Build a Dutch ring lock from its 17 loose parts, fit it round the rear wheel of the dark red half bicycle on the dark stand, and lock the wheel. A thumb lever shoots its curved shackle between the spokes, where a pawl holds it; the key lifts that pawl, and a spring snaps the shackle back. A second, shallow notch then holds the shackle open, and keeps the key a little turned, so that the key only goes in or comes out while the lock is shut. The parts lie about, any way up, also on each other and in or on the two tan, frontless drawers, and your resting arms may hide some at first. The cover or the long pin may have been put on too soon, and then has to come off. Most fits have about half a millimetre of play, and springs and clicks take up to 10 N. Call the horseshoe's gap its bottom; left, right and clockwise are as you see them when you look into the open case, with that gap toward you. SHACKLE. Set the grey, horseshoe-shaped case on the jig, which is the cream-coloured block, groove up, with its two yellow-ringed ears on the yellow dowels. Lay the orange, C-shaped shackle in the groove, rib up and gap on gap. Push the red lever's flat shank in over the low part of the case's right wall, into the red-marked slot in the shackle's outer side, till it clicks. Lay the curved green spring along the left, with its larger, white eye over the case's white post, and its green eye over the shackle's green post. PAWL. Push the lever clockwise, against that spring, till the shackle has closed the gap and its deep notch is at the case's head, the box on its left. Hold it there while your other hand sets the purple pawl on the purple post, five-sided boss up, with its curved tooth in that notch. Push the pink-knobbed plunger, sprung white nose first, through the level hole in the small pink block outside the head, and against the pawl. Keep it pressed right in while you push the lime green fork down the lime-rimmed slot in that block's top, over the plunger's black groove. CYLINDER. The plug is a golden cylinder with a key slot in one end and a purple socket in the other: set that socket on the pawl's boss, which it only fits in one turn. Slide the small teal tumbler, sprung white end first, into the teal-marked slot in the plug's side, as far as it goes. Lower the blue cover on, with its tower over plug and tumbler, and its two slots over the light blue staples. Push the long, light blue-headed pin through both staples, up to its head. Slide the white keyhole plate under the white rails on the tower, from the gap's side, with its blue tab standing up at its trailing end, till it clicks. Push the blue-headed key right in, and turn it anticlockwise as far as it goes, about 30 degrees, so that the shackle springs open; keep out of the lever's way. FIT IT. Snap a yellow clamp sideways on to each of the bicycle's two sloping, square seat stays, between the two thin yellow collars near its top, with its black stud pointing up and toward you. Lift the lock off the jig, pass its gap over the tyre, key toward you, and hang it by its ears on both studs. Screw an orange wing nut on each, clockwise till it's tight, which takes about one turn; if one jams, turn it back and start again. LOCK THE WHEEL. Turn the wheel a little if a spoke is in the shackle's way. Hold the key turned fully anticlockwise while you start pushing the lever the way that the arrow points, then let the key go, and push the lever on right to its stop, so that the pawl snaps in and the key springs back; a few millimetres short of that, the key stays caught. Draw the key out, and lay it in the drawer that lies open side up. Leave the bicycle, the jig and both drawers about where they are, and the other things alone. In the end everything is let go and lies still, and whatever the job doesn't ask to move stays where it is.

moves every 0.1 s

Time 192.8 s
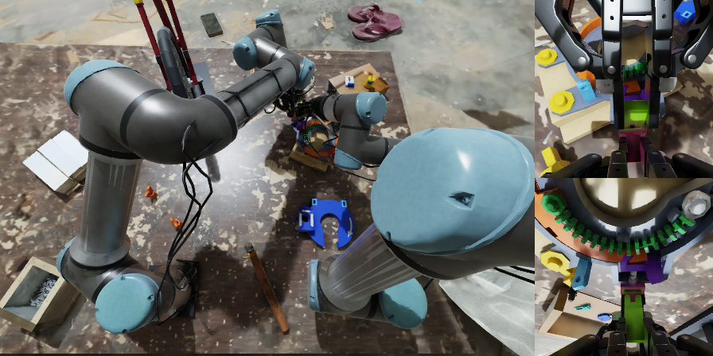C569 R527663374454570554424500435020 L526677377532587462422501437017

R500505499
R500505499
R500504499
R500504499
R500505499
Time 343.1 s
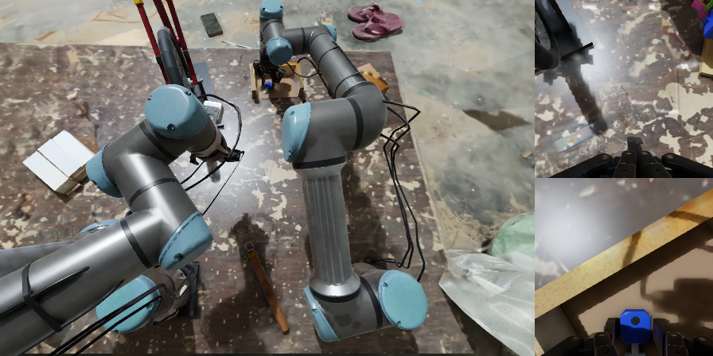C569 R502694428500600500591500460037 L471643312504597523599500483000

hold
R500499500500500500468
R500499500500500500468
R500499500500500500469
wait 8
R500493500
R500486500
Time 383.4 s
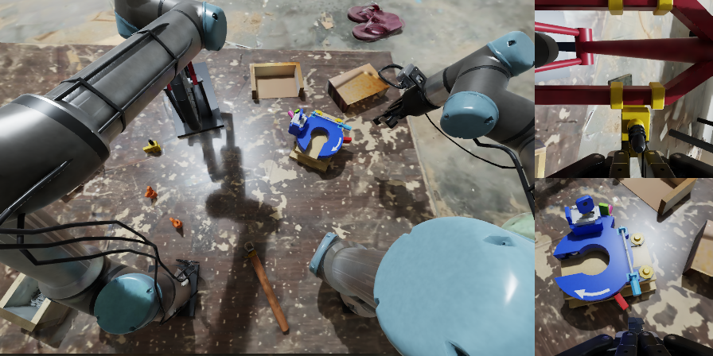C569 R586643348473594521560500580000 L440601429503564576478426563012

L496499498
L495499498
L495500498
L494500498
L494500498
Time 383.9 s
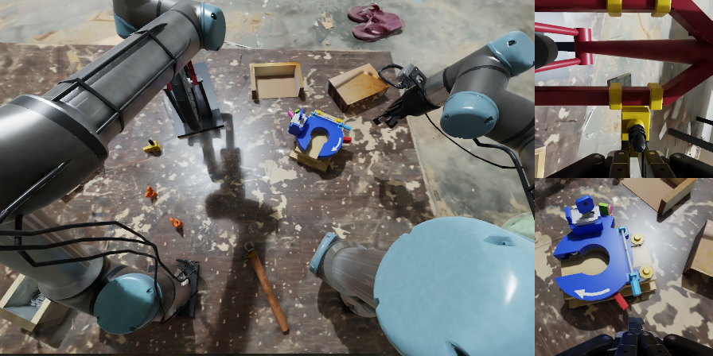C569 R586643348473594521560500580000 L440600429503564577478425563012

L494501498
L496501498
L497501499
L497501499
L497501499
L497501499
L497501499
L498501499
L498501499
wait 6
L496500499
L495500498
L493500498
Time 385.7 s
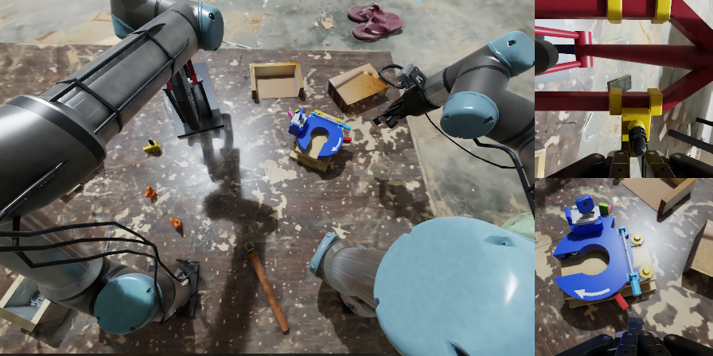C569 R586643348473594521560500580000 L439600429503564577478426563012

L494500498
L494500498
L494500498
L494500498
L494500497
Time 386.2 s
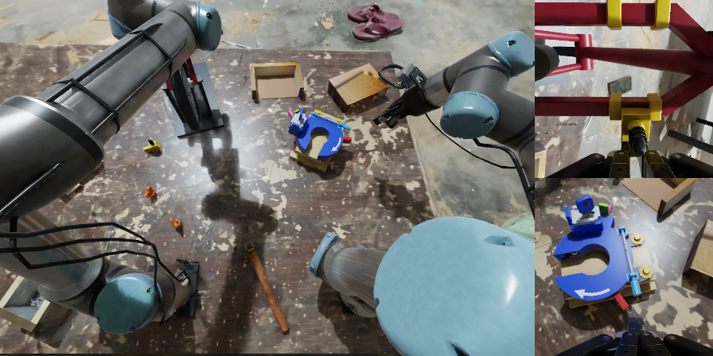C569 R586643348473594521560500580000 L437600428503564577478426563012

L494500498
L494500498
L494500498
L494500498
L494500498
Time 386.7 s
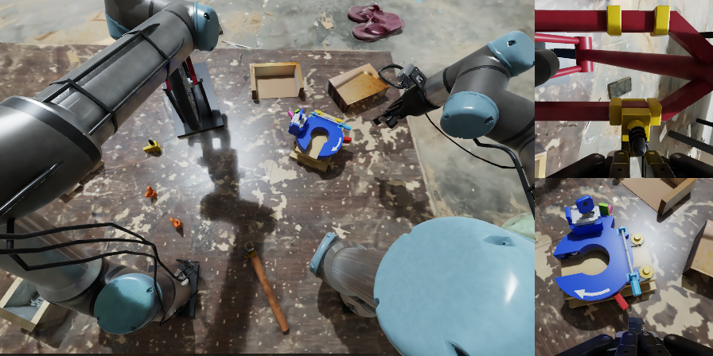C569 R586643348473594521560500580000 L436600428503564577478426563012

L495500498
L495500498
L495500498
L496500499
L496500499
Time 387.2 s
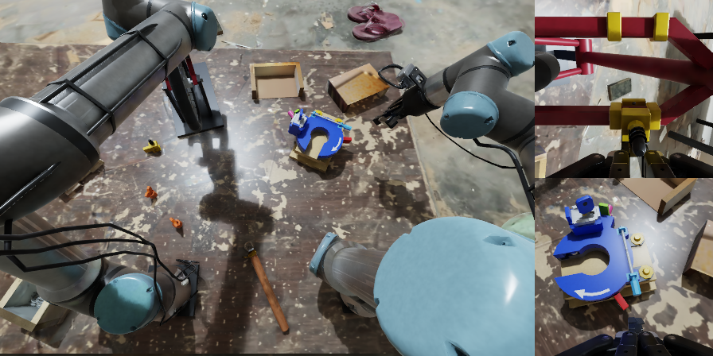C569 R586643348473594521560500580000 L435600428503564577478426563012

L496500499
L496501499
L496501499
L496501499
L496501499
L496501499
L496501499
L496501499
L496501499
L496501499
L496501499
L496501499
L497501499
L497501499
L496501499
L497500499
L498500499
L499500499
L500500499
L500500499500500500514
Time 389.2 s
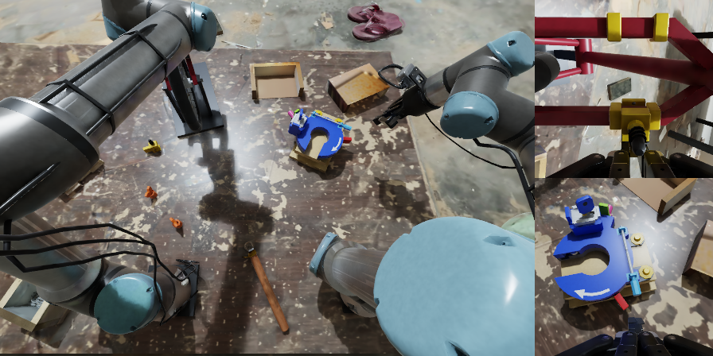C569 R586643348473594521560500580000 L435600427503564577478425563012

L500500499500500500512
L500500499500500500512
L500500499500500500512
L500499500500500500505
hold
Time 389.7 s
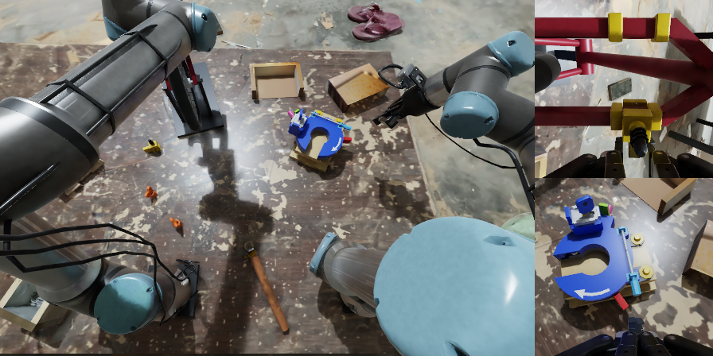C569 R586643348473594521560500580000 L435600427503564577478426563024

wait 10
L499497494
L499492489
L498484479
L498479470
L497477465500504501513
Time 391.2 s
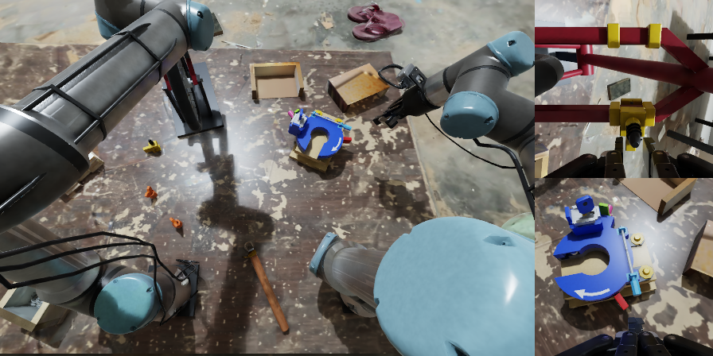C569 R586643348473594521560500580000 L434596423503564577478425563024

L495477463501507503513
L490482462501514507513
L486487461502520511513
L479493458503529516500
L474497455504537520500
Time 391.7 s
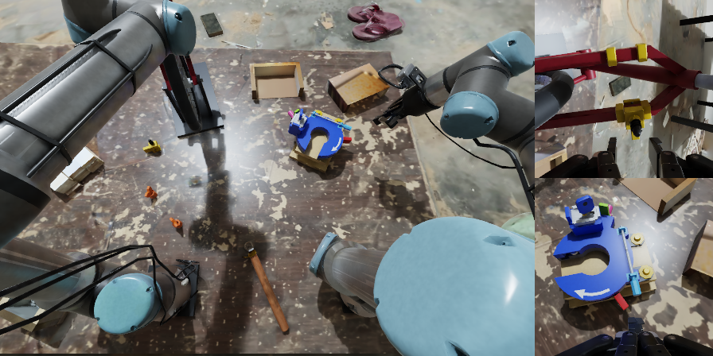C569 R586643348473594521560500580000 L431591412510563577495423564037

L470499452505543523500
L468500450505547525500
L466501448506550526500
L466502447506551526500
L465502446506551526500
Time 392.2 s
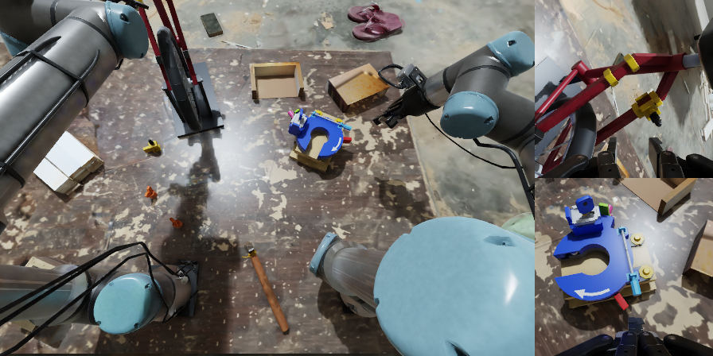C569 R586643348473594521560500580000 L422591397530565570544426551037

L465502446506552526500
L465502445506552526500
L464500446506552526500
L464500446506552526500
L464500446506551526500
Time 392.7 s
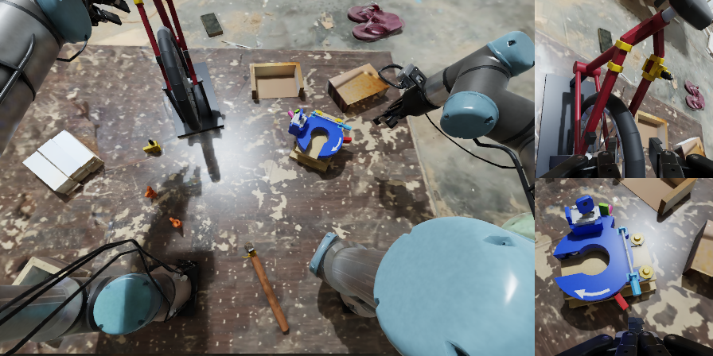C569 R586643348473594521560500580000 L412591381544573553581443512037

L464500446506551526500
L465500446505550526500
L467501450505547524500
L470502454504543522500
L473509460504538519500
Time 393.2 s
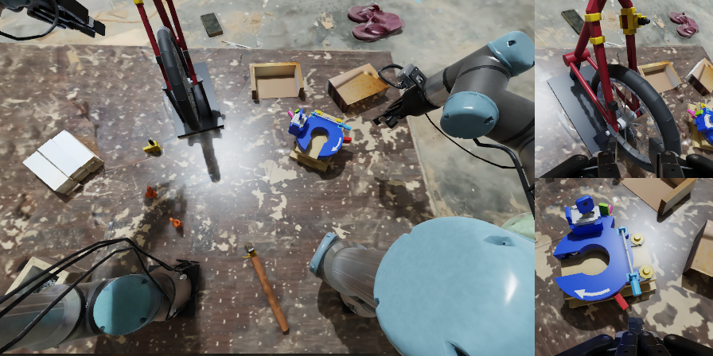C569 R586643348473594521560500580000 L402592366545583534588466466037

L476515464503534517500
L478527468503530515500
L480537472503527514500
L482555475502524512500
L484571477502522511500
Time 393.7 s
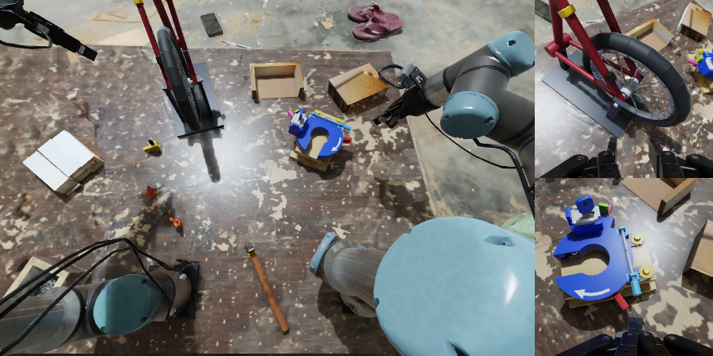C569 R586643348473594521560500580000 L395600356540589523577481439037

L485587478502521511500
L485598479502520510500
L486606479502520510500
L486610479502520510500
L486614479502519510500
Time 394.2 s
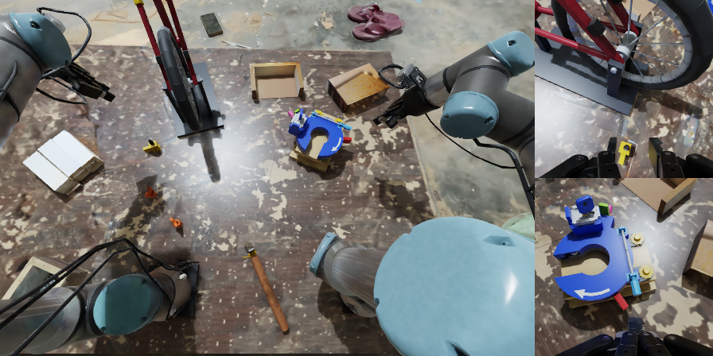C569 R586643348473594521560500580000 L391629350534592517564490424037

L486615479502519510500
L487612480501519510500
L487608480501518510500
L489596482501516509500
L491585484501514507500
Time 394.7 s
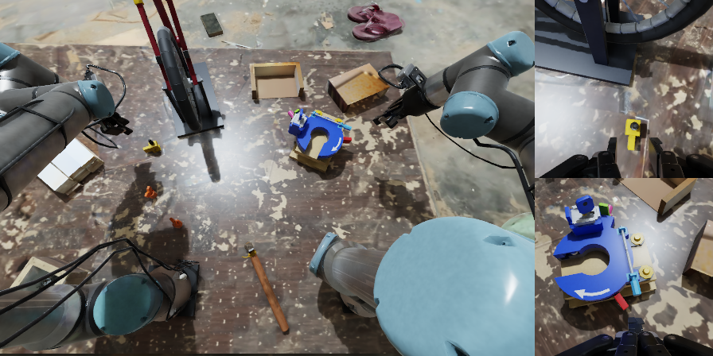C569 R586643348473594521560500580000 L387661345527595513549498413037

L493566487501511506500
L495551490501509504500
L497533493500506503500
L498521495500503502500
L499512497
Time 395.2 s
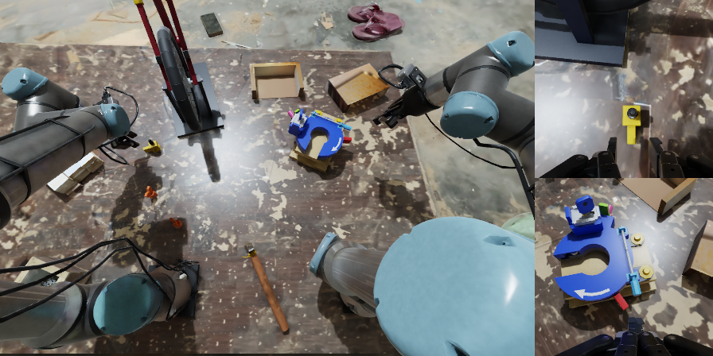C569 R586643348473594521560500580000 L385675342524596512542500409037

L500507498
L501504498
L501503499
L501502499
hold
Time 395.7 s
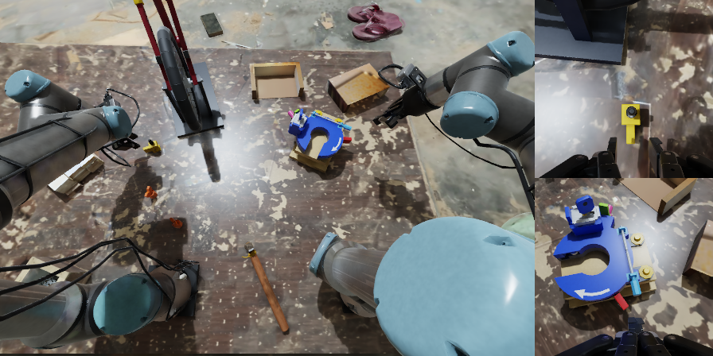C569 R586643348473594521560500580000 L385676342524596512542501409037

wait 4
L500506500
L500512500
L501524501
L502534501
L504538502
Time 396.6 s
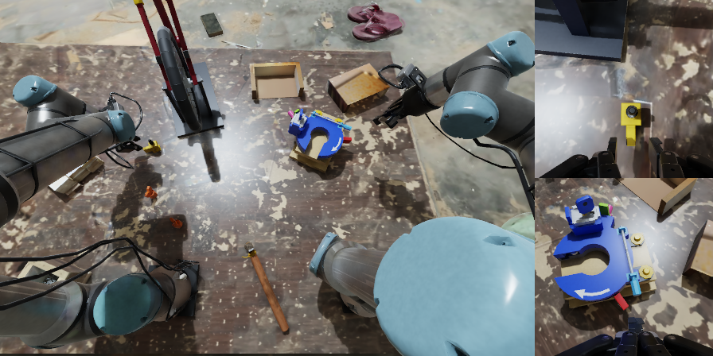C569 R586643348473594521560500580000 L386681342524596511542500409037

L506539503
L506534503
L506528503
L505522502
L504518502
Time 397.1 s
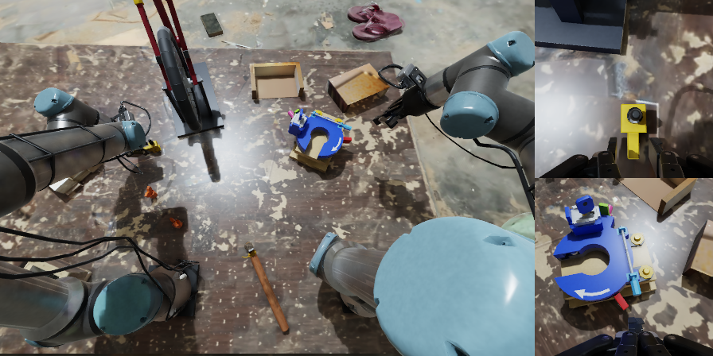C569 R586643348473594521560500580000 L387691343524596511542500409037

L503512501
L502508501
L501504500
L501502500
hold
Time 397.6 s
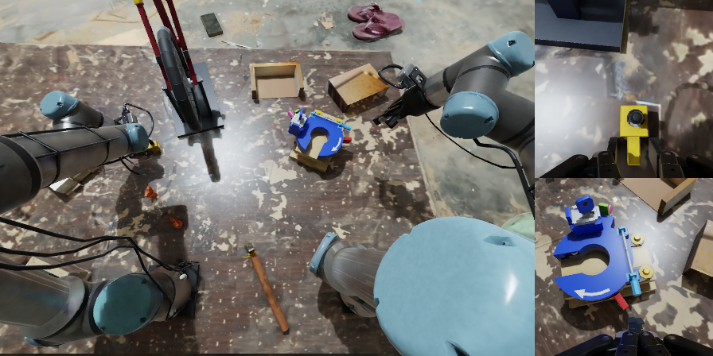C569 R586643348473594521560500580000 L388693343524596511542500409037

hold
hold
L500500500500501500463
L500500500500501500462
L500500500500501500462
hold
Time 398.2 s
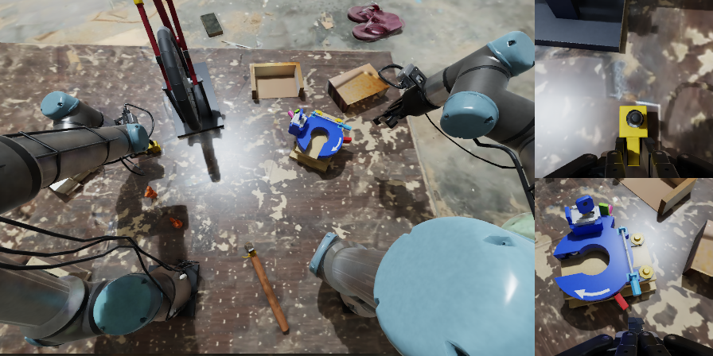C569 R586643348473594521560500580000 L388693343524596511541500409018

L499500500500500500476
L499500501500500500486
L499500501500500500487
L500500501500500500487
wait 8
L500493500
L500485500
L500472501
L499460503
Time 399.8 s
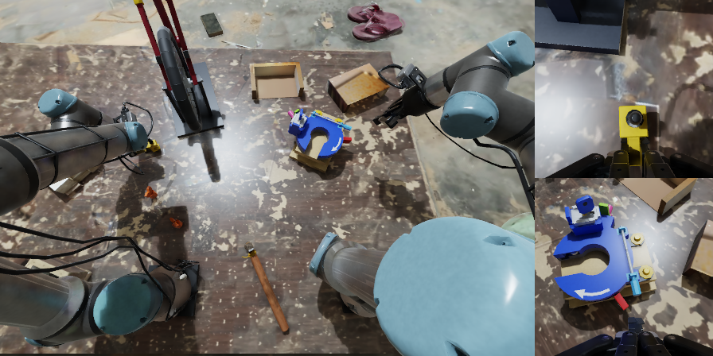C569 R586643348473594521560500580000 L388691343524596511541500409013

L499453510504500501490
L500448517506501502490
L500441530511501504490
L500436542514502506490
L500426554518503507490
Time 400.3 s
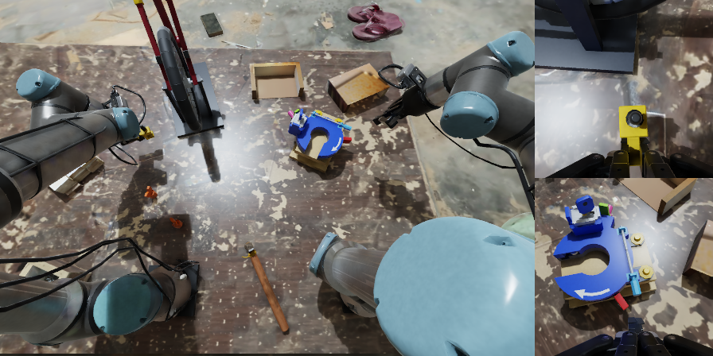C569 R586643348473594521560500580000 L388675349521596518540508409013

L500419563521503508490
L501412569524504509490
L501408572525504510490
L501406573525504510490
L501405574526504510490
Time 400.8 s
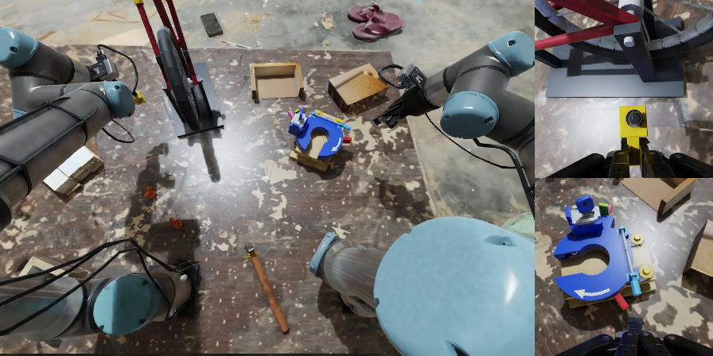C569 R586643348473594521560500580000 L387650370513591539535533412013

L501405574526504510490
L501405574526504510490
L501405574526504510490
L501406574525504510490
L501413569523504509490
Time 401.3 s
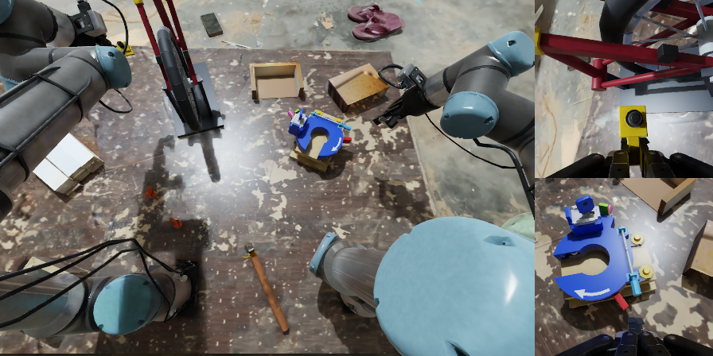C569 R586643348473594521560500580000 L387622392506578562527558423013

L501419564521503509490
L503434554518503507490
L504446547515502506490
L507465538511502504490
L509479532508501503490
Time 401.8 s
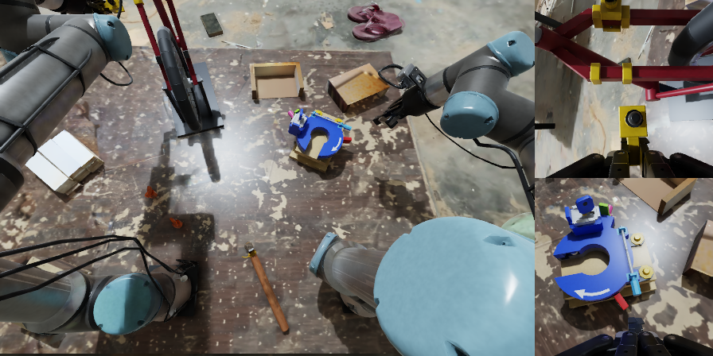C569 R586643348473594521560500580000 L388603408503567575520573434013

L511492527505501502490
L512500523
L509503517
L507503511
L504502506
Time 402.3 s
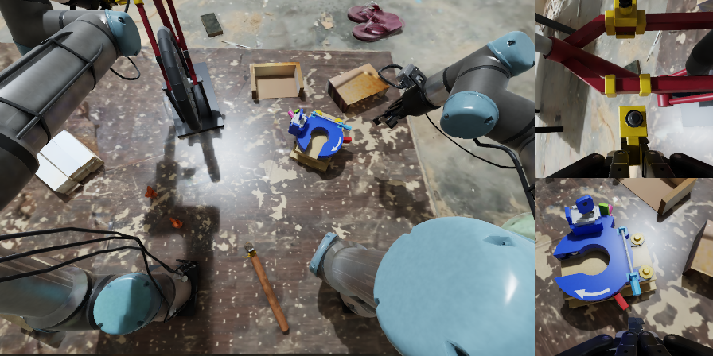C569 R586643348473594521560500580000 L390603414502564577519575437013

L502500503
L501500502
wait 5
L502499500
L504498500
L505498500
L505498499
L505498499
